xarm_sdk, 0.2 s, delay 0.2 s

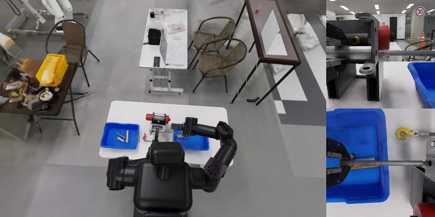R 448 -171 138, 16 2 -99, 98 -9 16, 15. L 464 60 132, 97 -6 -21, -21 2 -98, 24. Camera -139 14 1605, 49 0 -87, 4 -100 2
right.set_servo_cartesian([447.9, -170.7, 138.2, 170.9, -1.8, 85.3])
right.set_gripper_position(123)
left.set_servo_cartesian([464.5, 59.9, 131.9, -102.4, 0.4, -93.8])
left.set_gripper_position(196)

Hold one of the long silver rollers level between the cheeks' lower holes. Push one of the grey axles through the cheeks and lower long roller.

right.set_servo_cartesian([447.8, -170.9, 138.3, 170.9, -1.8, 85.3])
right.set_gripper_position(0)
left.set_servo_cartesian([462.5, 59.7, 131.9, -102.4, 0.4, -93.9])
left.set_gripper_position(181)
